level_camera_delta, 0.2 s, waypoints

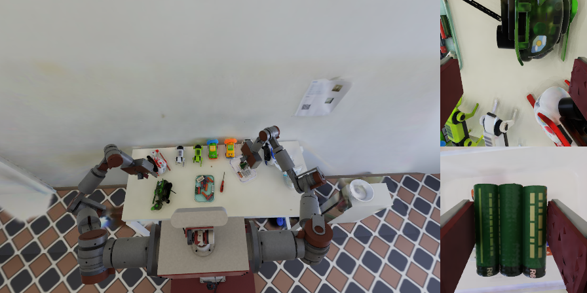R 153 1313 666, -30 95 -12, -38 0 93, 38. L -394 1218 549, 42 91 -4, -90 42 9, 60. Camera 1410, 0 85 52, 100 0 0

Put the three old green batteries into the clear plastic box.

R499510499500499500462 L503504496499501500499
